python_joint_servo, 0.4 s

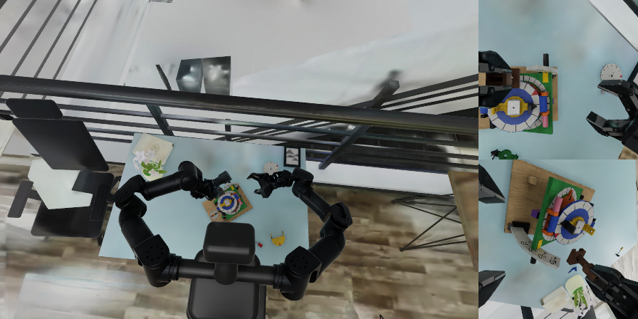R joints -49 -47 77 -81 2 -32 42, 418 -85 189, -3 75 -67, 66 51 55, 85. L joints -58 46 -67 -118 106 74 40, 355 86 242, 21 -30 -93, -82 -57 0, 16. Camera 72 -22 1427, 37 1 -93, 8 -100 2
right.servo_j([-0.864, -0.828, 1.340, -1.422, 0.031, -0.564, 0.732])
right.gripper.move(0.085)
left.servo_j([-1.013, 0.796, -1.166, -2.053, 1.856, 1.297, 0.697])
left.gripper.move(0.016)

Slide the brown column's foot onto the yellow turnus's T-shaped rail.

right.gripper.move(0.086)
left.servo_j([-1.021, 0.774, -1.261, -2.058, 1.788, 1.234, 0.667])
left.gripper.move(0.000)
